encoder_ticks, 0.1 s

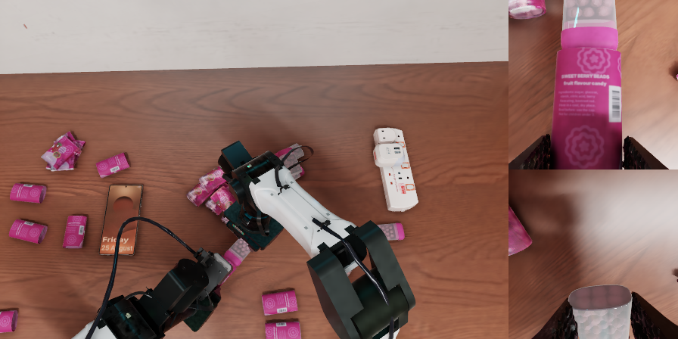R joints 31 115 83 -63 -13 74, 283 -41 72, -19 15 -97, -69 -72 2, 35. L joints -51 70 28 -14 -2 -4, 197 41 74, 40 -38 -83, -70 -72 0, 42. Camera 53 -43 920, 42 -2 -91, -3 -100 0
2404,3353,2990,1336,1896,2887,35,1473,2849,2371,1891,2020,1998,42

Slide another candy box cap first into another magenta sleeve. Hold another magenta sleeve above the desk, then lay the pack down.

2428,3340,2978,1345,1894,2918,30,1471,2850,2373,1888,2018,1995,36
